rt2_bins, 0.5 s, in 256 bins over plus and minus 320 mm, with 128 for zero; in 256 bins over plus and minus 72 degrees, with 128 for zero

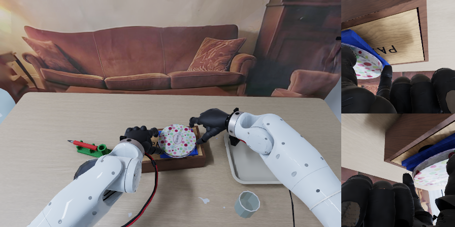R 534 -122 104, -17 62 -76, -96 -26 0, 60, tips -11 -112 197, -6 -187 201, -6 -136 119, 4 -134 105, 26 -135 103. L 488 42 102, 17 -62 -77, 96 26 0, 58, tips -1 118 198, 8 191 197, -1 143 106, 14 142 90, 39 133 86. Camera 89 -14 686, 69 0 -73, -1 -100 -1

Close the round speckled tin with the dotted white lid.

0 128 129 128 128 128 128 87 128 128 128 128 128 128 128 128 128 128 128 128 128 128 128 128 127 127 128 128 128 94 128 128 128 128 128 128 128 128 128 128 128 128 128 128 128
